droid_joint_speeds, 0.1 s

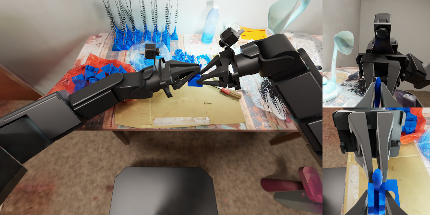R joints -32 36 29 -104 -75 47 68, 480 -89 161, 5 84 -55, 100 -7 -1, 19. L joints 40 -26 -62 93 52 -33 17, 481 -66 197, 6 -93 36, -100 -4 6, 7. Torso joints 126. Base. Camera 220 26 445, 50 -1 -87, 1 -100 1

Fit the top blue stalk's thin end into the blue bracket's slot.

[0.00, 0.00, 0.00, 0.00, 0.00, 0.00, 0.00, 1.00, 0.03, 0.00, 0.01, -0.03, -0.05, -0.06, 0.10, 1.00, 0.000, 0.000, 0.000, 0.00]
